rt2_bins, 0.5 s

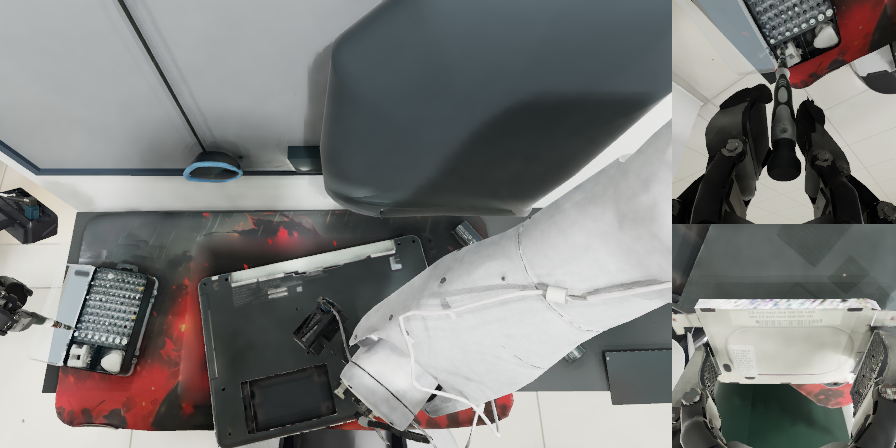R 203 -52 60, 0 1 -100, 78 -63 -1, 101. L 264 398 198, -7 -4 -100, -55 -83 8, 16. Camera 187 9 760, 33 1 -94, 0 -100 -1

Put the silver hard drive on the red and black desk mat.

0 142 80 127 128 126 200 125 128 128 128 128 128 128 255
